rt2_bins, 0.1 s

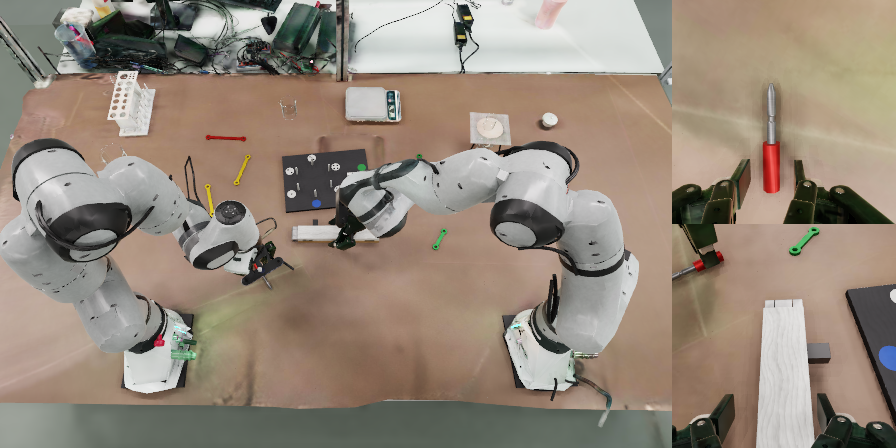R 303 45 32, -1 61 -79, 100 0 -2, 72. L 195 264 25, 0 -1 -100, -57 82 -1, 40. Camera -300 28 1286, 45 0 -89, 0 -100 0

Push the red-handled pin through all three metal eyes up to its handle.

0 128 128 128 128 128 128 47 127 128 128 128 128 128 139
